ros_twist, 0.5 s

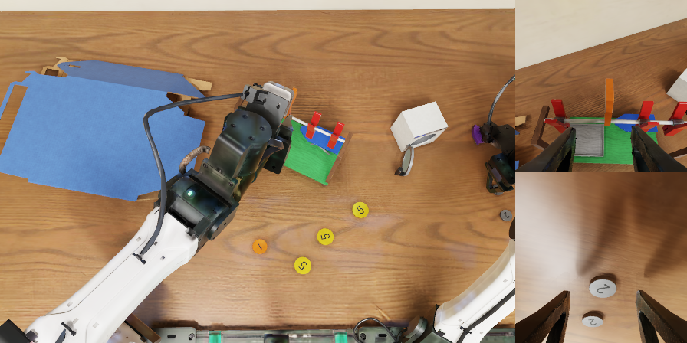R 315 -472 28, -17 -4 -98, 31 -95 -1, 51. L 363 8 248, 79 -39 -47, -44 -90 0, 43. Camera 53 36 883, 32 0 -95, 0 -100 0

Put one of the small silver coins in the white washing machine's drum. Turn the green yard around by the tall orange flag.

right_twist: {linear: {x: -0.008, y: 0.000, z: -0.025}, angular: {x: 0.00, y: 0.00, z: 0.00}}
right_gripper: {position: 0.050}
left_twist: {linear: {x: 0.049, y: -0.035, z: -0.025}, angular: {x: 0.01, y: 0.01, z: -0.02}}
left_gripper: {position: 0.042}
